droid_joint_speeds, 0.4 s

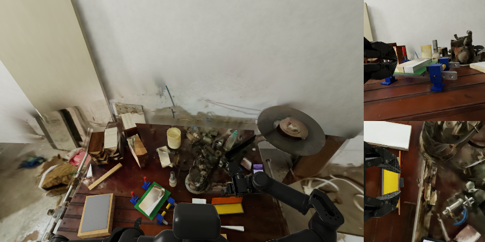R joints -97 -70 102 -126 -152 38 -68, 359 -223 121, 20 3 -98, 14 -99 0, 43. L joints 37 82 -67 -149 -33 74 69, 190 276 100, 98 -13 -17, -15 15 -98, 0. Camera -92 34 1226, 68 4 -74, 7 -100 1

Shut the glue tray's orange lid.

[0.04, 0.02, 0.02, 0.02, 0.07, -0.02, 0.05, 0.54, 0.00, 0.00, 0.00, 0.00, 0.00, 0.00, 0.00, 1.00]
